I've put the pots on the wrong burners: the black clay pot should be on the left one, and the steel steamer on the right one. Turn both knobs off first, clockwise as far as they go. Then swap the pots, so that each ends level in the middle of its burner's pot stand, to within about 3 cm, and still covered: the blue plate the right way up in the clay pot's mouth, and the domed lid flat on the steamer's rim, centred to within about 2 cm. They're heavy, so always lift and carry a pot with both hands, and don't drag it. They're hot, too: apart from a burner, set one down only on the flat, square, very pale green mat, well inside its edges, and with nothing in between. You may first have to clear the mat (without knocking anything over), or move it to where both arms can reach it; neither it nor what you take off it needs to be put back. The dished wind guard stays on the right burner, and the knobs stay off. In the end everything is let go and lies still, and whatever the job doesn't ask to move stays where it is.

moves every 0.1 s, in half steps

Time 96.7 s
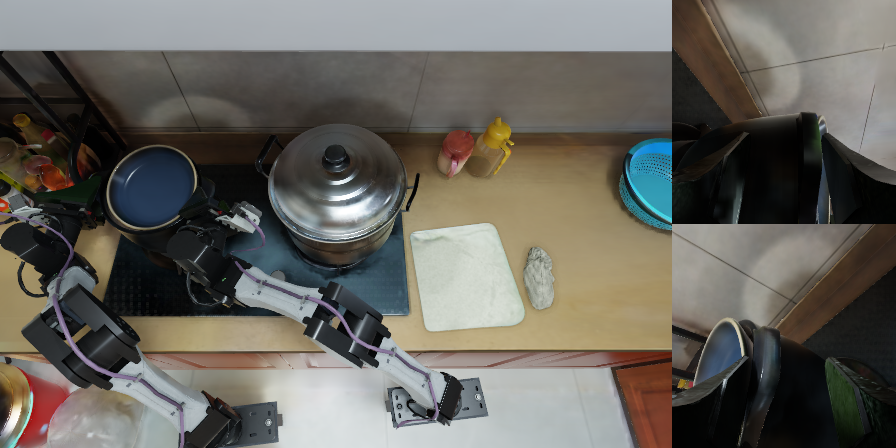C564 R432683360504504600559580494061 L367684366503502600521402501059

R513458443506502536500 L493466440504504506500
R513454423506504536500 L486452421506504508500
R514450401506506536500 L481450399506504508500
R517448387508508536500 L479448387506504510500
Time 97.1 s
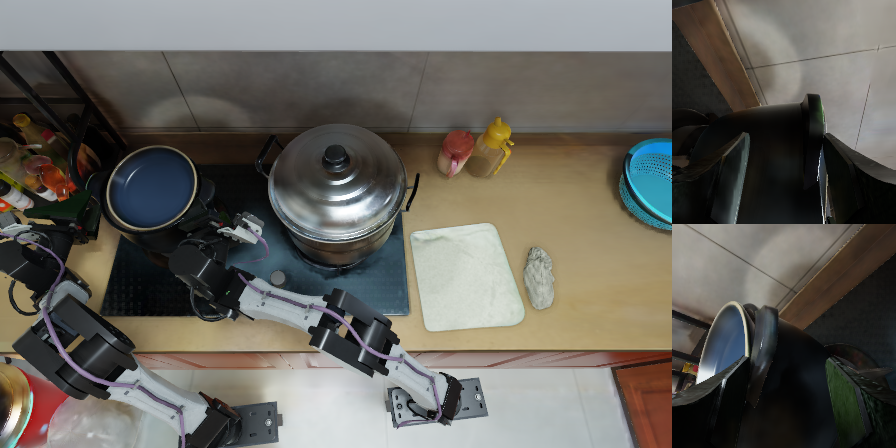C564 R433682350501505600560580496062 L363685356501502600518402502061

R520438377506488538500 L473442381504490510500
R520428373504468540500 L469430379505478514500
R515390383503464556500 L475410399507468518500
R505332396507468576500 L472400417507462522500
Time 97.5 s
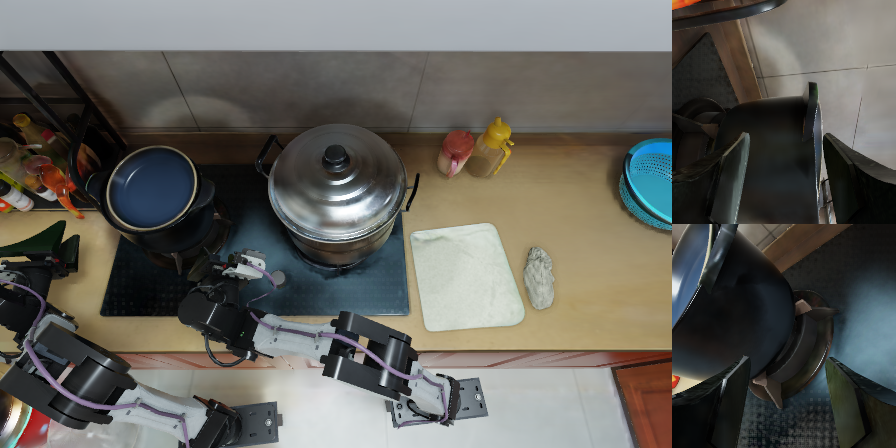C564 R436693329484513598575566504061 L355683337486504599515401506061

R498314420506476584500 L477410443505466522500
R497336434506482582500 L480426457503470518500
R496362464504492578500 L489444471503480514500
R499374486503500576500 L497456482501490512500
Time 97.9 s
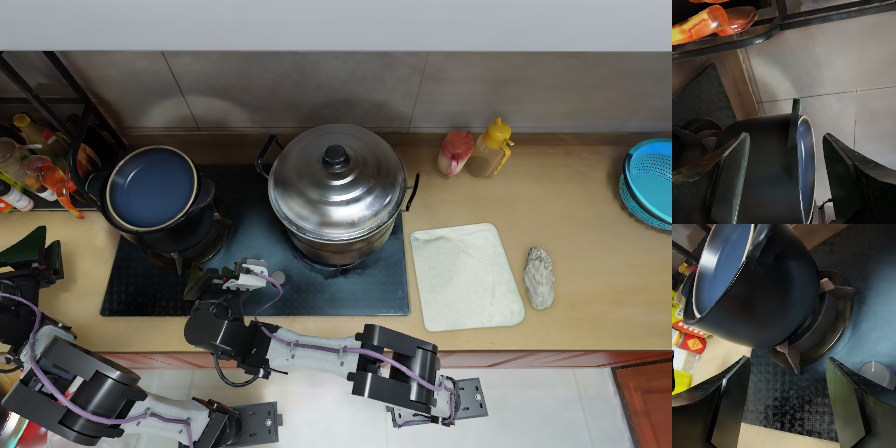C564 R435687319471514595572568513061 L351678332472503596517402508061

R500370498502506578500 L503458488501496512500
R502366500502508580500 L506456490501498514500
R504366500502508580500 L508456490501500514500
R504366500502510580500 L510456490501500514500
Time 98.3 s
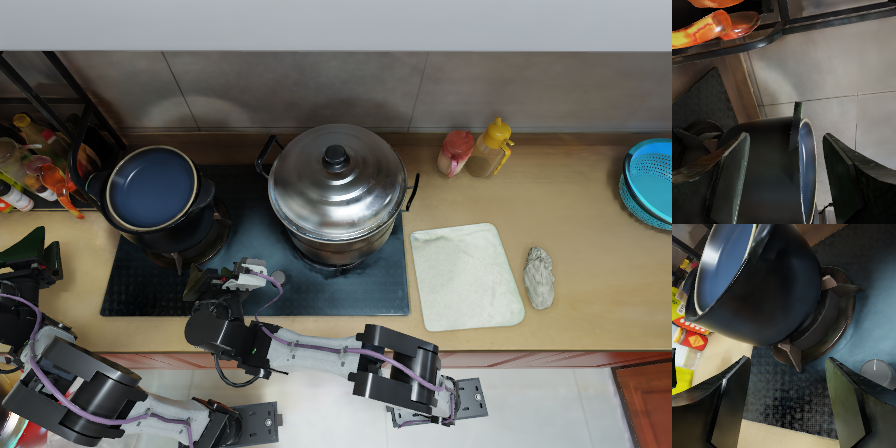C564 R435686319469513594571569513061 L351678332470503595518402508061

R504370500502510578500 L510458490501500512500
R502386502503508572500 L508468494502502510500
R498414502501508562500 L504486496
R494442502500506550500
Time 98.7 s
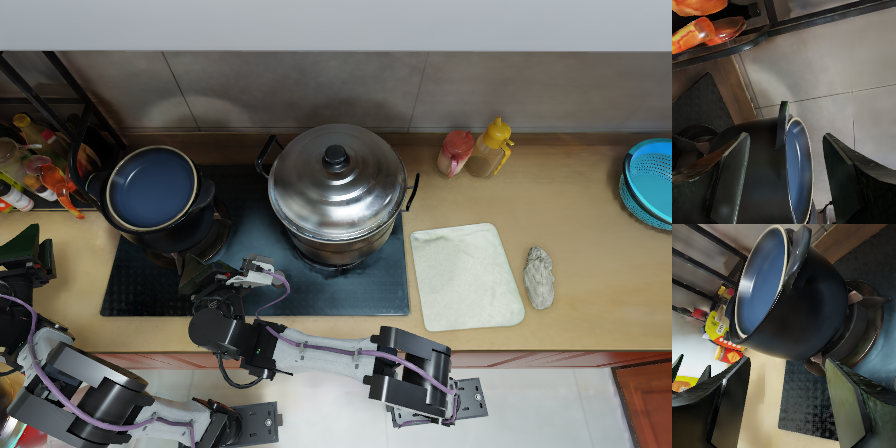C564 R436675319471506595558580513061 L352672331470500595523403508061

R492462500500502538500 L500504502
R492470500501500530500
R492480502501500522500
R494490500499500514500
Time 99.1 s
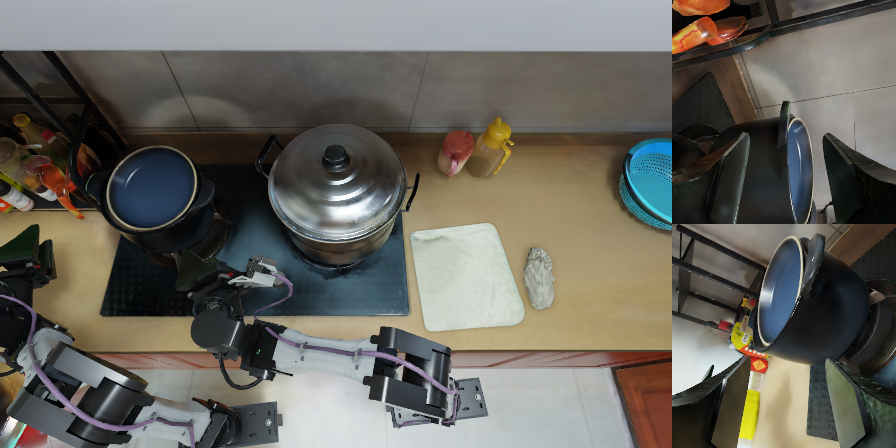C564 R435670319471502596547588512061 L352673330469501595523403508061

R496498500
R496504500
R496506500
R498508500
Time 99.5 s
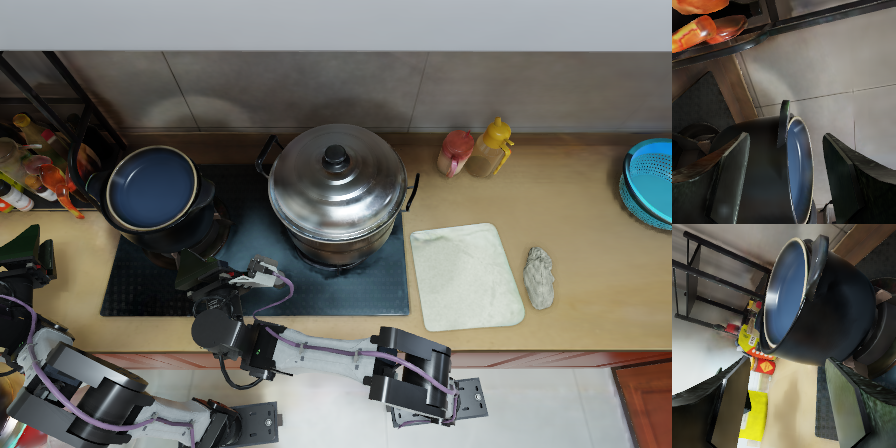C564 R435669319471502596544589512061 L352673330470501595523403508061

R498508500
R498508500
R498508500
R498508500
R498506500
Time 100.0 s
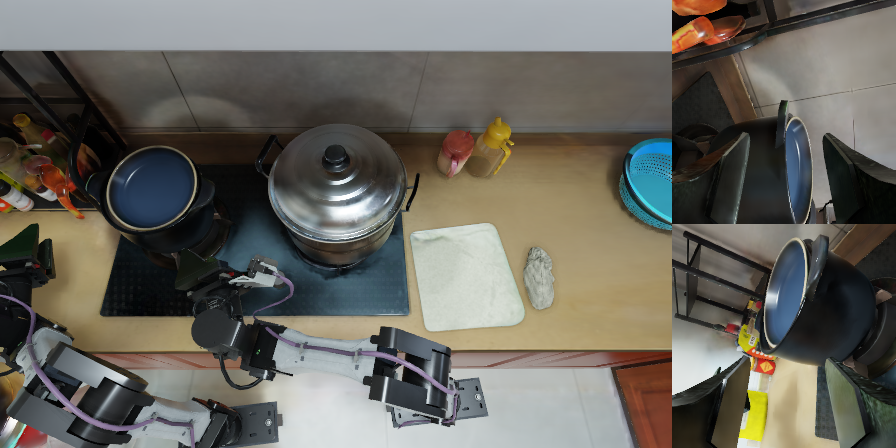C564 R435669319471502596544589512061 L352672331470500595524403507061

R498506500 L498504500
R498506500 L500504500
R498506500
R498506500
R498506500
R498506500
R498506500
R498506500
R498506500
R498506500
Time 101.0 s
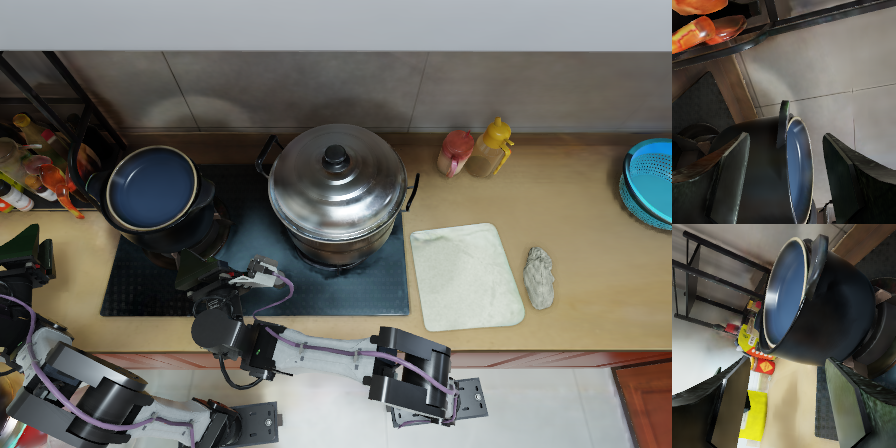C564 R435670319471502596544589512061 L352672331470500596523403508061

R498504500
hold
hold
hold
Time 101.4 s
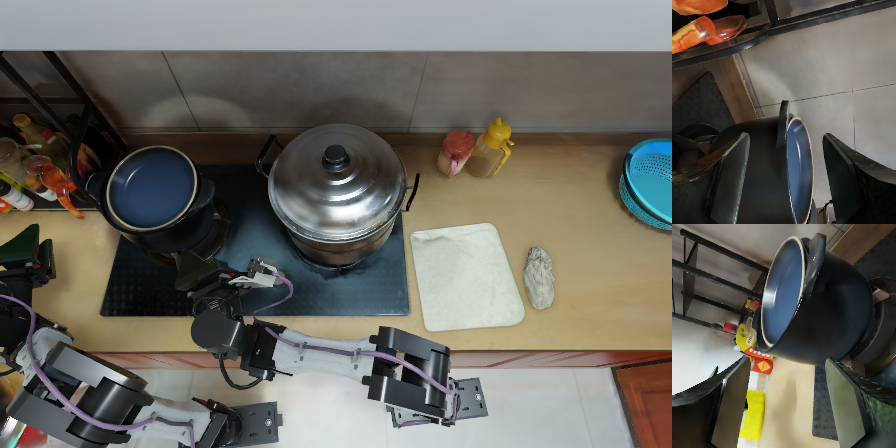C564 R435670319471502596545589511061 L352672331470500596523403508061

hold
hold
hold
hold
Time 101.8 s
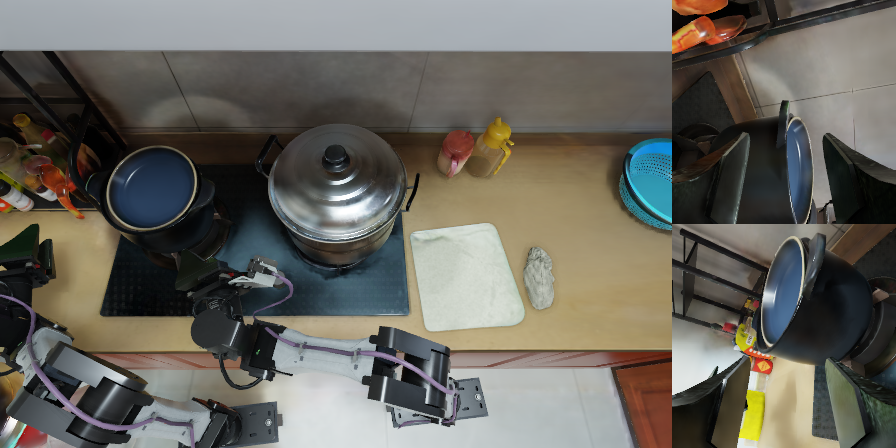C564 R435670319471502596545589511061 L352672331470500596523403508061

done
